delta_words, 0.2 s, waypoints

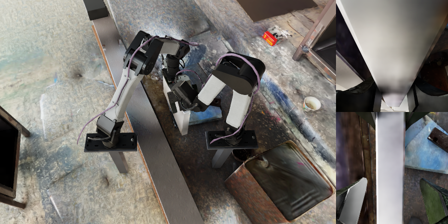R 95 962 606, -19 72 66, 94 -5 33, 86. L 61 967 691, 3 99 -10, 94 1 33, 33. Camera 1296, 2 86 50, 100 -3 0

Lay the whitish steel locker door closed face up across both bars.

R left 8 down 3 away 10 tipaway 1 tipleft 1 open 1 L left 3 down 5 tipleft 1 close 33
